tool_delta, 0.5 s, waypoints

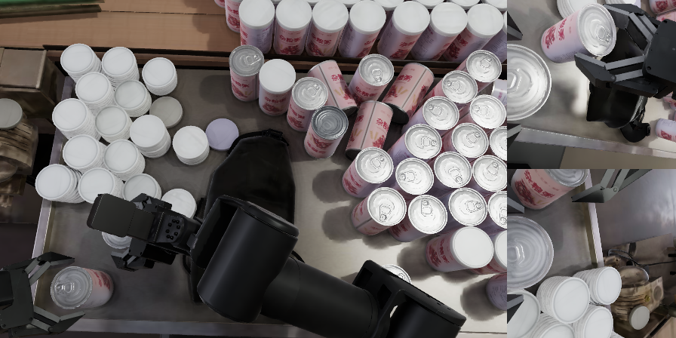R -211 707 110, -68 71 17, 24 0 97, 78. L -288 709 18, 67 71 22, 30 0 -95, 79. Camera 794, 0 96 29, 100 0 0

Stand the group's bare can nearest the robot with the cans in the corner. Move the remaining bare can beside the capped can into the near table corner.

R496503402501501499501 L568462474499500501501
